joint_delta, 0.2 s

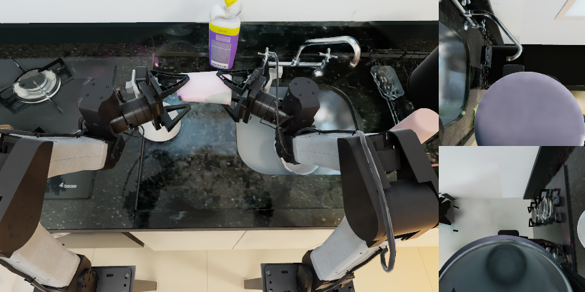R joints 10 102 43 59 -51 90, 405 -51 366, 50 87 -1, -2 0 -100, 74. L joints -12 101 40 58 50 -90, 389 38 354, 48 -88 -4, 5 -2 100, 98. Camera -5 -8 870, 45 -6 -89, -2 -100 5

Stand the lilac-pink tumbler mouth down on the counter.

R500500500500500500490 L487507528501482499500
